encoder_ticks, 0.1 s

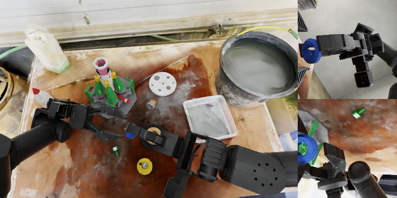R joints -63 -66 101 -148 49 25 30, 339 29 166, 50 71 -50, 5 56 83, 45. L joints -60 35 -107 -55 89 -72 -89, 354 67 152, -36 -93 8, -85 29 -44, 56. Camera 155 -5 761, 44 -3 -90, -7 -100 0
1326,1300,3194,368,2605,2327,2391,45,1369,2446,834,1424,3066,1231,1038,56

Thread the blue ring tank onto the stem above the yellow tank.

1326,1300,3194,368,2605,2327,2391,0,1373,2450,843,1432,3082,1236,1012,56
